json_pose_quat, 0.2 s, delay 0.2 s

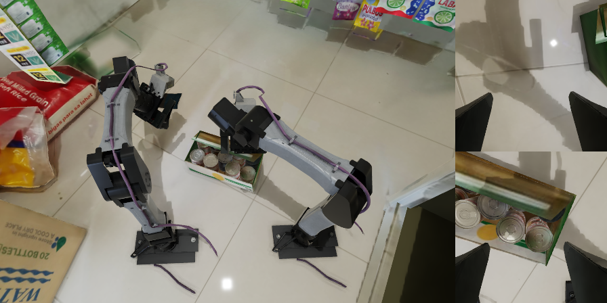R 240 -31 199, 52 -4 -85, -5 -100 2, 82. L 371 252 188, 38 -30 -87, -62 -79 0, 83. Camera -158 19 900, 48 0 -88, -3 -100 -2
{"right": {"position": [0.240, -0.031, 0.199], "rotation": [0.015, 0.962, -0.022, 0.270], "gripper": 0.082}, "left": {"position": [0.371, 0.252, 0.188], "rotation": [0.084, 0.914, -0.316, 0.239], "gripper": 0.083}}

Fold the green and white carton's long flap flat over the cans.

{"done": true}
